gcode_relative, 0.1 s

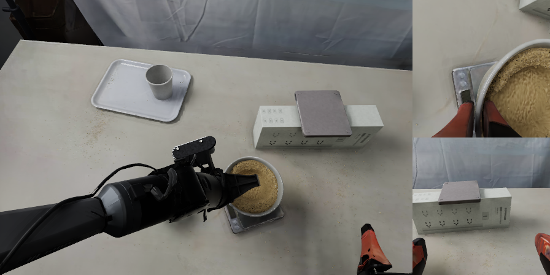R 179 -286 199, 98 5 -20, 5 -100 0, 100. L 255 -7 103, 35 -28 -89, 21 -90 37, 5. Camera 61 7 642, 50 6 -86, 12 -99 0

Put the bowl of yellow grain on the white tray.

T2 G91 G1 X4.9 Y9.3 Z-0.3 A0.0 B0.0 C0.2 S0.0
